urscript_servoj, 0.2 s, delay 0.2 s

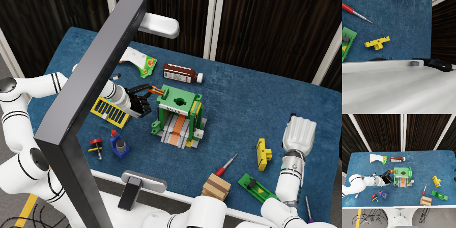R joints 3 -51 37 -116 -65 55 -24, 426 -387 281, 45 30 -84, 88 0 47, 39, tips -14 73 141, -26 128 140, -27 81 80, -45 84 77, -63 89 72. L joints -52 -80 -63 -91 -81 58 4, 477 84 214, 86 -52 -1, 0 1 -100, 16, tips 11 83 137, 24 118 136, 30 85 81, 49 88 78, 67 93 74. Camera -295 -242 1502, 47 16 -87, 31 -95 0
servoj([0.0458, -0.8846, 0.6405, -2.0266, -1.1287, 0.9541, -0.4156]) # right
rq_move(159) # right
set_thumb([-0.014, 0.073, 0.141]) # right
set_index([-0.026, 0.128, 0.140]) # right
set_middle([-0.027, 0.081, 0.080]) # right
set_ring([-0.045, 0.084, 0.077]) # right
set_little([-0.063, 0.089, 0.072]) # right
servoj([-0.9018, -1.3891, -1.0918, -1.5919, -1.4063, 1.0058, 0.0727]) # left
rq_move(215) # left
set_thumb([0.011, 0.083, 0.137]) # left
set_index([0.024, 0.118, 0.136]) # left
set_middle([0.030, 0.085, 0.081]) # left
set_ring([0.049, 0.088, 0.078]) # left
set_little([0.067, 0.093, 0.074]) # left

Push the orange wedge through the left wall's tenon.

rq_move(143) # right
set_thumb([-0.014, 0.074, 0.141]) # right
servoj([-0.9180, -1.3995, -1.0796, -1.6146, -1.3622, 1.0053, -0.0081]) # left
rq_move(255) # left
set_thumb([0.011, 0.083, 0.138]) # left
